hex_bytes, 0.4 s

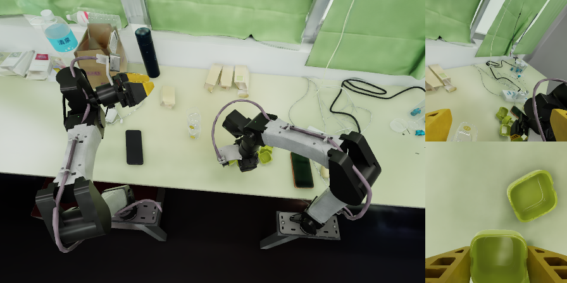R 122 782 347, -6 100 4, -22 -5 97, 41. L -175 518 471, 90 0 43, 37 -52 -77, 79. Camera 852, 2 88 48, 100 -2 0

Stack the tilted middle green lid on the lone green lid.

8858CB7DA815962A73ACE8008008008008008002A8
